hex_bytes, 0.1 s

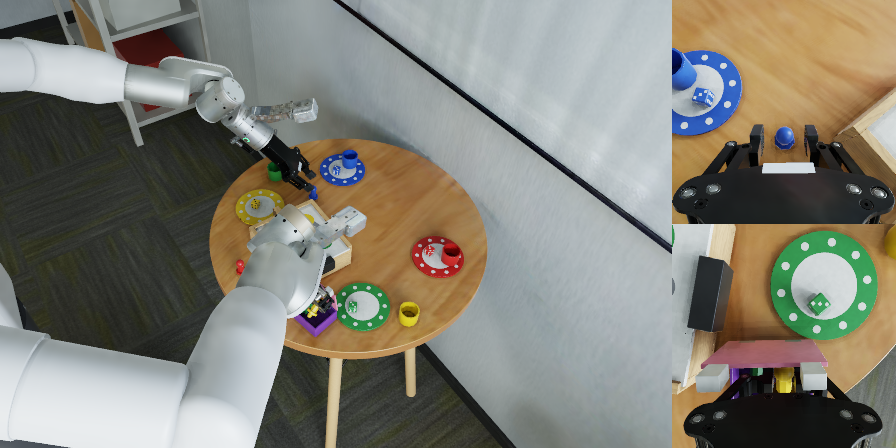R -13 859 559, 21 96 20, 70 -1 -71, 15. L -43 847 867, 64 77 -5, -7 0 -100, 32. Camera 911, 2 75 66, 100 -2 0

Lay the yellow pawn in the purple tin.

7F07FD828800800800FFF800800800800800800846
